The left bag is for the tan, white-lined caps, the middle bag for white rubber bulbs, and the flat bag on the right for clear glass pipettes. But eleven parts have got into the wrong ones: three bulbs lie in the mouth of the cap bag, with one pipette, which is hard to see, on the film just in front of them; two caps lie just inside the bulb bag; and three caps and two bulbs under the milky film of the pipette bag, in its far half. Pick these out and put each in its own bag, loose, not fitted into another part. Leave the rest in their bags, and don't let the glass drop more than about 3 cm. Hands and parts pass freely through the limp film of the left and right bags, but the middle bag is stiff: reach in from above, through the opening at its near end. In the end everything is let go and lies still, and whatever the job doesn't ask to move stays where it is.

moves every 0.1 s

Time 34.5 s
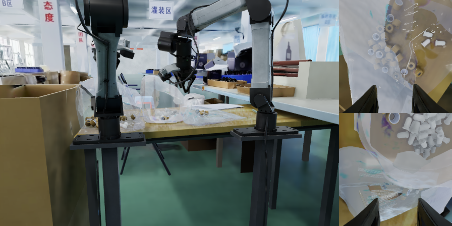C511 R512522492502591542454464581040 L440504470498592540564532430037

R438530491502450475500 L452473494508452467500
R451530496501458479500 L453475494509454465540
R463530500501465482500 L454477496509455464540
R485529504501477486500 L456475496510457464540
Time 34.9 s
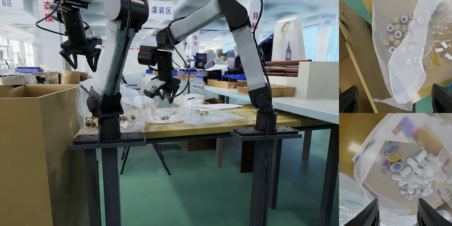C511 R497534490503591541420477556040 L420498464502589546597509479080

R498527506500485489500 L456473496511458466522
R502517503500491493500 L462473497510463470514
R504512500500494494500 L468478498509468472500
R505509498500496495500 L479483500507476477500
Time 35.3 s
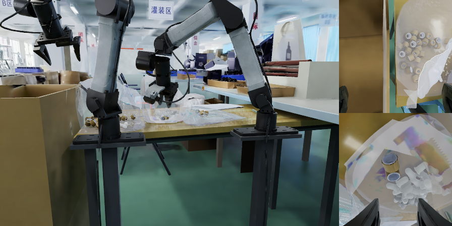C511 R496537491502591542415480548040 L405493460505584554597483518097

R505508499500498495500 L485487501506482482500
R507508499499499495500 L494494503504489488500
R507507499499499495500 L498501504502494492500
R507507499499499495500 L499502504502497494500
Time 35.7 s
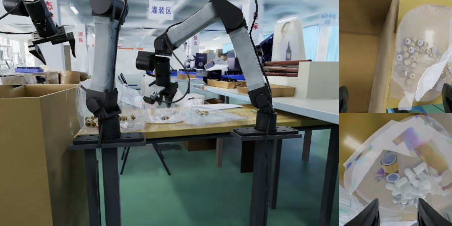C511 R496537491502591542415480548040 L402491460507582557592473528097

R507507499499499495500 L499502504501498495500
R507507498499499495500 L499502504501499496500
R507507498499499495500 L499502503501499496500
R506507498499499496500 L500501503501499497500
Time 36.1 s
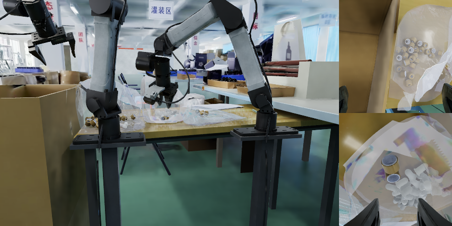C511 R496538491502591542414480548040 L402492460507582557592472529097

R506506499500499496500 L500501503501499497500
R506505499500499496500 L500501503501499497500
R506506499500499496500 L500501503501499497500
R507505499500499496500 L500501503501499497500
R507505499500499496500 L500501503501500497500
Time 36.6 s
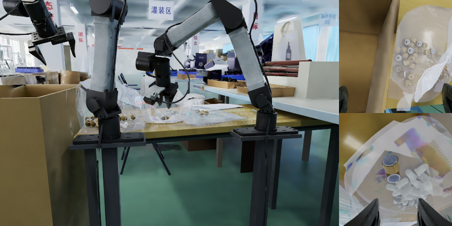C511 R496538491502591542414481547040 L402492460508582557591471529097

R506505499500499496500 L500501503
R506505499500500496500 L500500502
R506504500500500497500
R506504500500500497500
R506504499500500497500
R505504499500500497500
R505504499500500497500
R506504499500500497500
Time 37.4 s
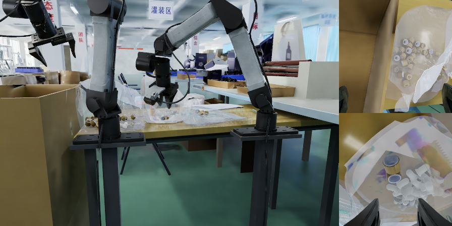C511 R496538491503591542414481547040 L402492460510581558590468529097

R506504500500500497500
R506504500500500497500
R505504499500500497500
R505504499500499497500
R505504499500499497500
R505504499500500497500
R505504499500500497500
R506504500500500497500
R506504499500500497500
R506504499500500497500
R505504499500500497500
R505504500500500497500
R505504500500500497500
R505504500500500497500
R505504499500500497500
R505504499500500497500
R505504499500500497500
R505504500500500497500
R505504500500500497500
R505504499500500497500
R505503499
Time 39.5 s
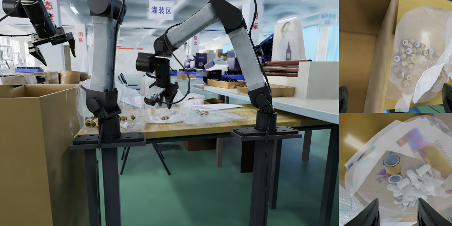C511 R496538491503591542414481547040 L402492460509581558590469529097

R505503499
R504503499
R506511504499500497493
R506519510499500496493
R506523511499500497500
R503522511
